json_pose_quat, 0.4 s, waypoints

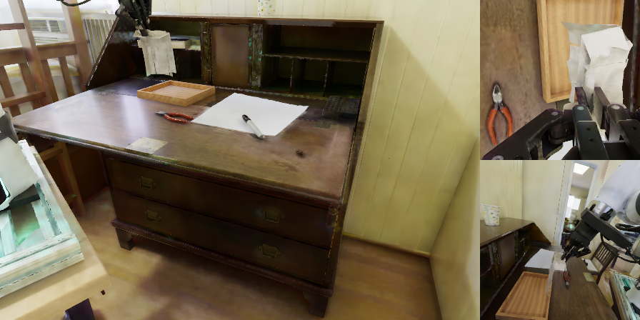R 447 226 225, 36 15 -92, 86 33 39, 9. Camera 42 -672 302, 58 67 -47, 76 -65 1
{"arm": {"position": [0.447, 0.226, 0.225], "rotation": [0.107, 0.555, 0.807, 0.168], "gripper": 0.009}}

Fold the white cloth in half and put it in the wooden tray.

{"arm": {"position": [0.454, 0.232, 0.235], "rotation": [0.117, 0.545, 0.811, 0.178], "gripper": 0.000}}
